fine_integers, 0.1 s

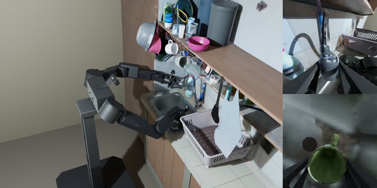R 730 -57 94, 37 14 -92, 34 -94 -1, 71. L 783 99 346, 67 -72 -17, -73 -68 -1, 45. Base. Camera -237 -1461 1518, 33 76 -56, 92 -40 0
73012,-5723,9423,-29585,-5223,-6085,7131,78328,9906,34633,19007,-8400,16056,4458,0,0,0

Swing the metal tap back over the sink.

72529,-5040,8921,-29514,-5301,-5936,5748,78305,9887,34636,19008,-8406,16051,4270,0,0,-4
